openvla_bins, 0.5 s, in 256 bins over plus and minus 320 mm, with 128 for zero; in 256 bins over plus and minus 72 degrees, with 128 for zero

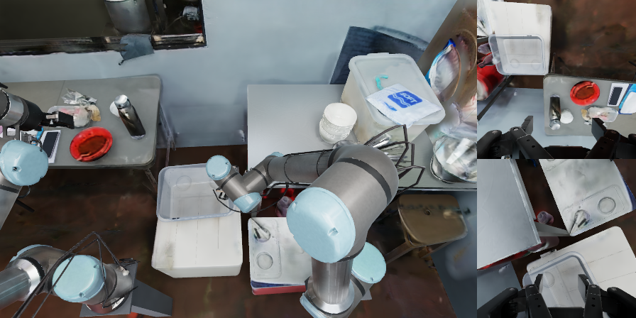R -27 113 1110, 11 29 95, -36 90 -23, 55. L -528 -94 785, -3 9 100, -100 7 -4, 87. Camera 1799, -1 -55 -84

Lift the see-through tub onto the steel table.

89 157 158 123 126 105 161 128 128 128 128 128 128 254
